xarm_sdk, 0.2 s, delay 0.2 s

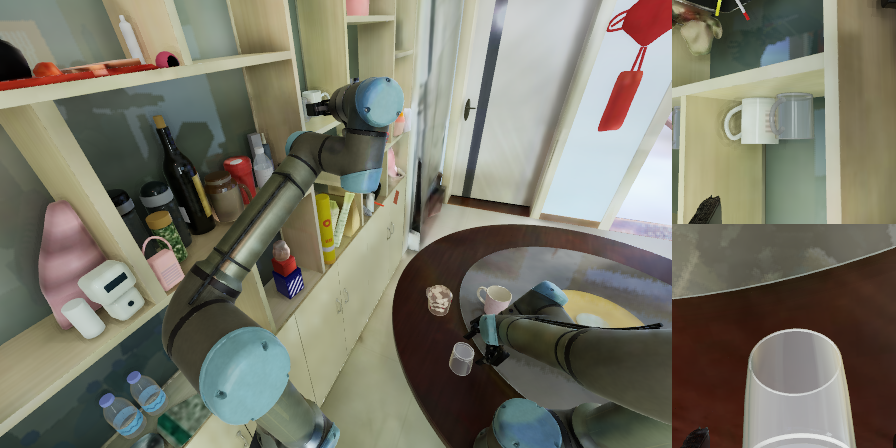R 268 -268 86, -10 56 -82, -98 -18 0, 88. L 431 159 828, 87 46 -17, -47 89 0, 87. Camera -338 -2 977, 82 19 -55, 17 -98 -9
right.set_servo_cartesian([267.7, -267.7, 85.8, -179.9, 34.7, -79.6])
right.set_gripper_position(850)
left.set_servo_cartesian([431.0, 158.8, 828.4, 178.4, 80.0, -153.9])
left.set_gripper_position(844)

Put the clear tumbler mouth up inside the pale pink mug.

right.set_servo_cartesian([265.1, -252.3, 62.7, -179.9, 34.8, -79.6])
right.set_gripper_position(846)
left.set_servo_cartesian([431.0, 158.9, 828.4, 178.3, 80.0, -153.9])
left.set_gripper_position(850)
